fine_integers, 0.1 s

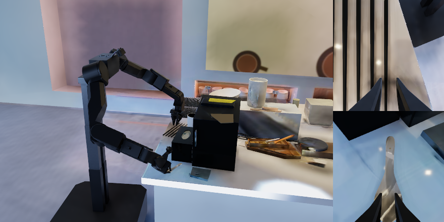R 430 -351 16, 41 53 -74, 79 -61 0, 18. L 411 322 16, -15 -40 -90, -93 38 -1, 22. Camera 579 -1764 887, -10 93 -34, 99 11 0
43029,-35135,1634,-23920,-11792,-9219,1807,41127,32167,1585,15337,-22895,3578,2196

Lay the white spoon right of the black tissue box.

43001,-35152,1626,-23912,-11787,-9213,1219,41102,32344,1021,15397,-22861,3443,2258
